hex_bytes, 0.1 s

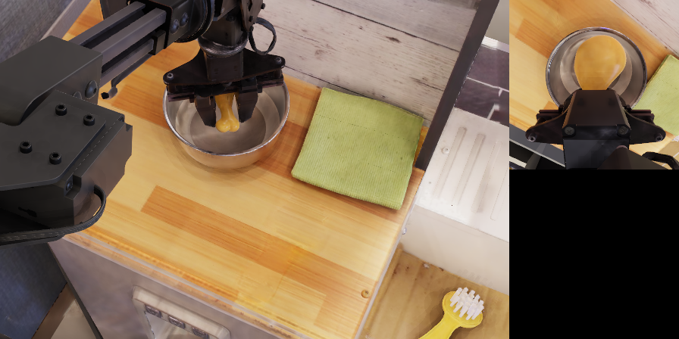R -26 543 364, 0 100 1, 99 0 17, 20. Camera 607, 0 88 48, 100 0 0

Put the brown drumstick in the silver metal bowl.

80980781B7F880D800FFF
